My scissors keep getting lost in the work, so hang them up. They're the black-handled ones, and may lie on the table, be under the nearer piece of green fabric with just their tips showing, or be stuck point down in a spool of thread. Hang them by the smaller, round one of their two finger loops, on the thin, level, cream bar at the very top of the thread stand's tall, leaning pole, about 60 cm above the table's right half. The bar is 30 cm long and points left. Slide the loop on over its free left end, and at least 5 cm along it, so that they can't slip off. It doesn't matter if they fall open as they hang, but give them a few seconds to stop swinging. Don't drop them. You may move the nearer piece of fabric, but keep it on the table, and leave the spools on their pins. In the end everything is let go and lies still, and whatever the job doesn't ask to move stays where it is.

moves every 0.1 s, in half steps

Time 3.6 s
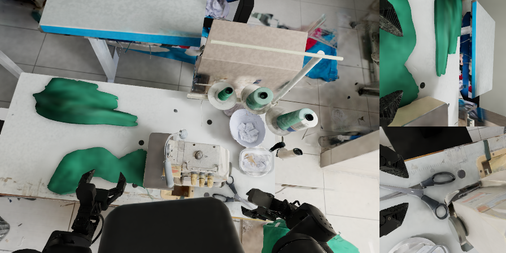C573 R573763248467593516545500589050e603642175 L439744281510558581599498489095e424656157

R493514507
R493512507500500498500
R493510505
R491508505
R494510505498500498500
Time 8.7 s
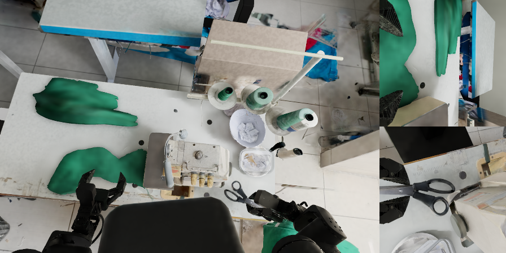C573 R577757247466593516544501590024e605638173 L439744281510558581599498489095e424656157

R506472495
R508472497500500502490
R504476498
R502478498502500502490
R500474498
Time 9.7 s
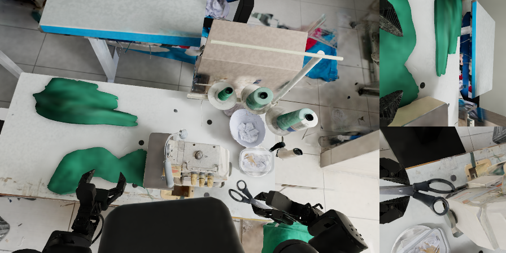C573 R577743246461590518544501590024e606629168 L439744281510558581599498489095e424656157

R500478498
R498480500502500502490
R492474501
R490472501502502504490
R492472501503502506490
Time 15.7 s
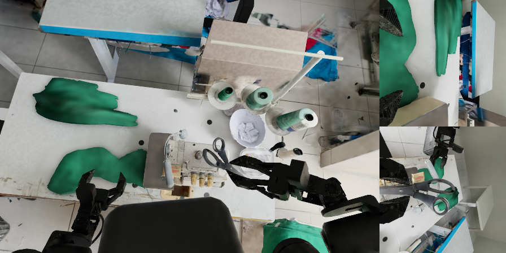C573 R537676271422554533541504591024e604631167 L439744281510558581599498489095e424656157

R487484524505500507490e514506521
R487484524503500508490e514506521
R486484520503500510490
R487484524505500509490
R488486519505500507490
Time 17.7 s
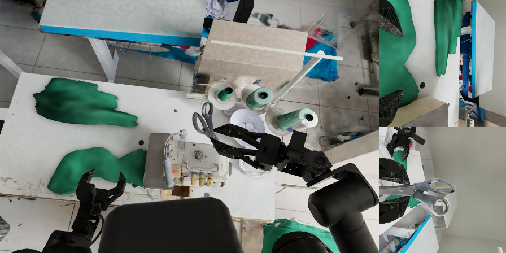C573 R523660291410524537540505592024e608644185 L439744281510558581599498489095e424656157

R488484519503500508490
R488484519505500507490
R486484520505500507490
R487484524503502510490
R487482524503500510490
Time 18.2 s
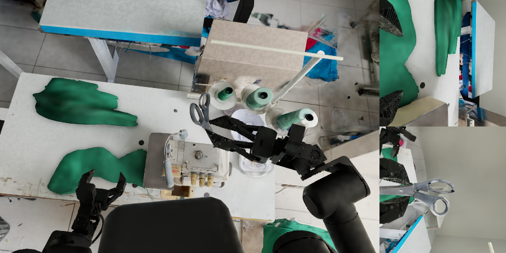C573 R520656296409516538539506592024e608647190 L439744281510558581599498489095e424656157

R487482524505500509490e501512524
R487480524505500509490
R484484522503500508490
R488484519505500507490
R488484517505500507490
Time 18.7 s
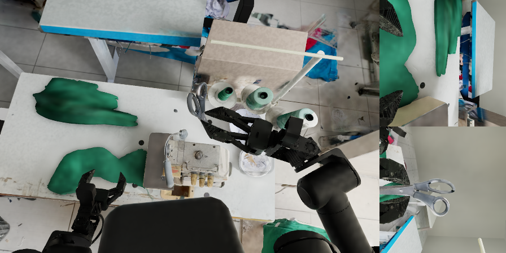C573 R516652301408508538538505592024e607651196 L439744281510558581599498489095e424656157

R486484522503502510490
R487480524503500510490
R487480524505500509490
R487480524505500509490
R484482522503500512490
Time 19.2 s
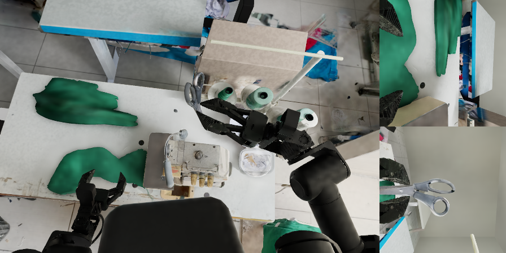C573 R513648306407500538538505592024e605655201 L439744281510558581599498489095e424656157

R485480524505502511490
R488482519503502508490
R488482519503500508490
R486482522505500509490
R485482524505500509490
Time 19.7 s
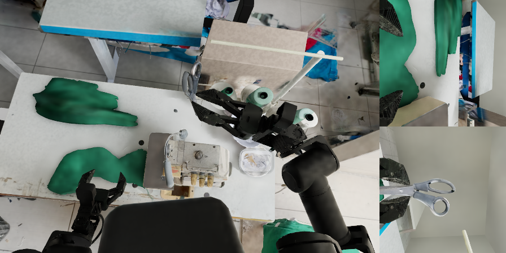C573 R510644311408492538538505592024e601659206 L439744281510558581599498489095e424656157

R484482522503500510490
R484480522505500509490
R484480522505500511490
R484480522505500511490
R488484519503500508490
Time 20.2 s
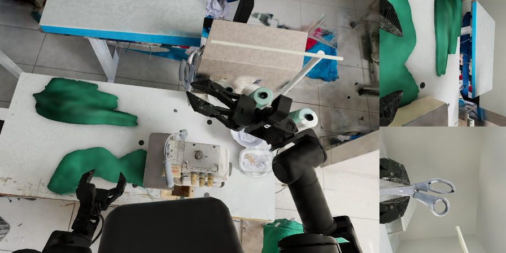C573 R506640316409483538537505593024e596664211 L439744281510558581599498489095e424656157

R488482519503500508490
R486482522503500510490
R484480522505500509490
R484480522505500509490
R484480520503500510490
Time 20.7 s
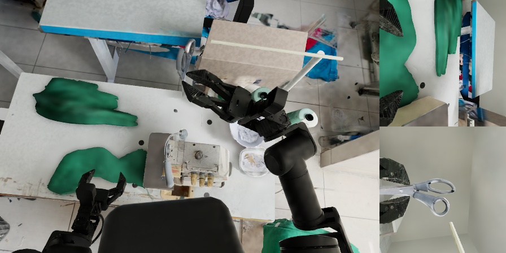C573 R503635320410476537537505593024e591667217 L439744281510558581599498489095e424656157

R488486515503500508490
R488484515503500508490
R486484520503500510490
R489488513503500506490
R494494505
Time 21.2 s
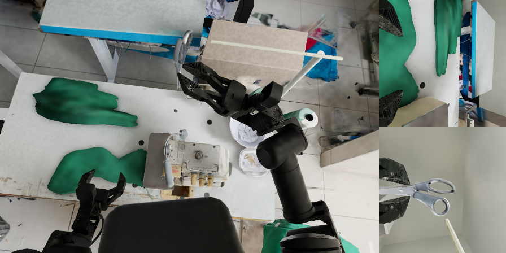C573 R501633324412470536536505593024e587669220 L439744281510558581599498489095e424656157

hold
hold
hold
R510498499
R522498498
R522500500
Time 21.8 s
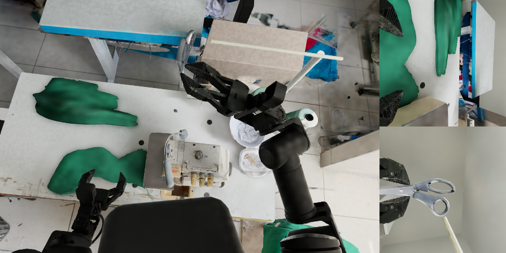C573 R503632324412470536536505593024e588669220 L439744281510558581599498489095e424656157

R524500499
R528500497
R532502498
R528502499
R528504499
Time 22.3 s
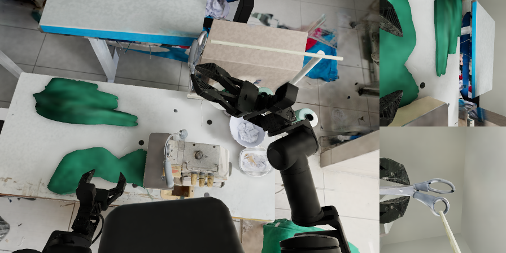C573 R509632323412470536536505593024e591667218 L439744281510558581599498489095e424656157

R530504499
R532504500
R530502501
R530504501502502500490
R532506498
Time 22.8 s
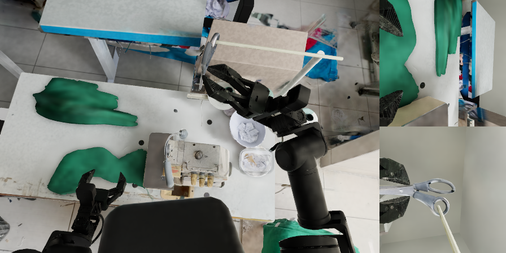C573 R516632322412470536536504593024e593666216 L439744281510558581599498489095e424656157

R532508500
R532506500502500500490
R530506501
R522504501
R520504502502502498490
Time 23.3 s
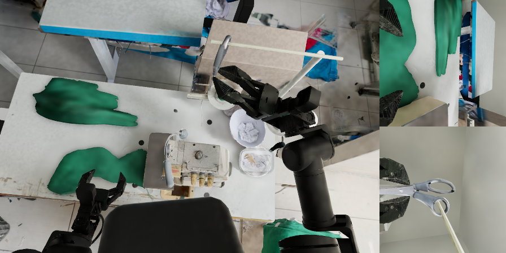C573 R522632322412469535536503593024e595665214 L439744281510558581599498489095e424656157

R522504500
R522506501
R520506502
R518504502
R516504500502500500490
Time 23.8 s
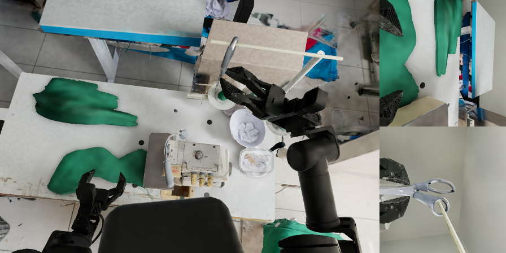C573 R527633321411469535536502593024e596664214 L439744281510558581599498489095e424656157

R516504500
R514504502
R514502502
R512504501
R512504501502502500490
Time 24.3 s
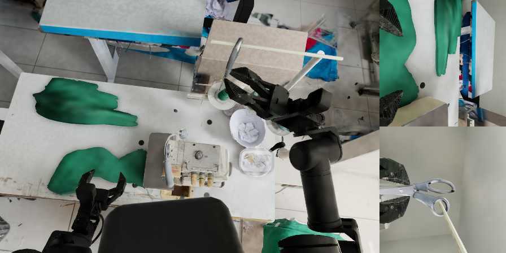C573 R529634321411469535536501593024e596664213 L439744281510558581599498489095e424656157

R512502501
R512504501
R510504501
R512502501
R512502501
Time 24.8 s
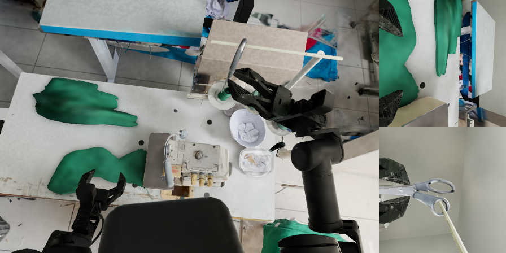C573 R531634321412469535537500593024e596664213 L439744281510558581599498489095e424656157

R512504501
R512504501502500500490
R510502501
R506500503
R504500502
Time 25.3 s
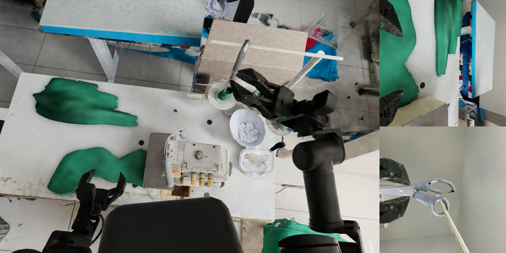C573 R533634321412469534536499593024e596663213 L439744281510558581599498489095e424656157

hold
hold
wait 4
R500500500500500500540
R500500500500500500540
R500500500500500500540
